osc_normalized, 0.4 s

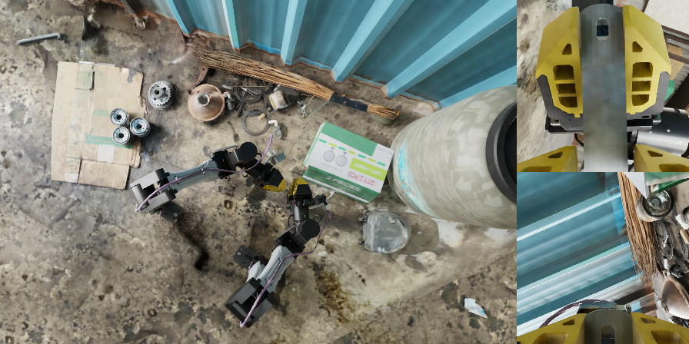R 337 -177 186, 80 57 -16, -32 18 -93, 22. L 287 -135 211, -9 -98 -16, 31 -18 93, 29. Camera 244 -76 1467, 4 2 -100, 52 -85 0

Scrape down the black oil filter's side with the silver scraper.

[0.000, 0.002, -0.004, 0.000, 0.000, 0.000, 1.00, 0.000, -0.003, -0.004, -0.002, 0.002, 0.007, -1.00]
